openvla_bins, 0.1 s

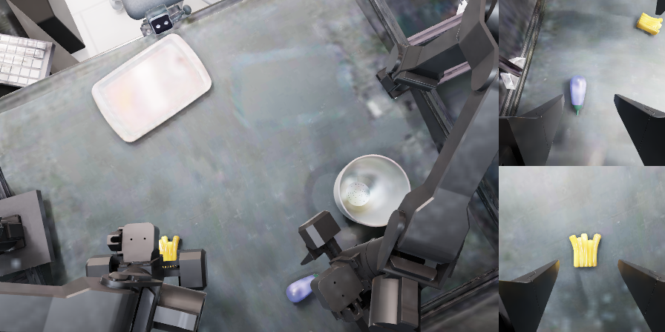R -160 168 666, 1 -4 100, 100 -6 -1, 74. L 115 190 630, -47 42 78, -53 -84 13, 62. Camera 749, -1 -13 -99

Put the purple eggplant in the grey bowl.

128 127 127 128 129 129 223 129 131 130 128 128 129 192
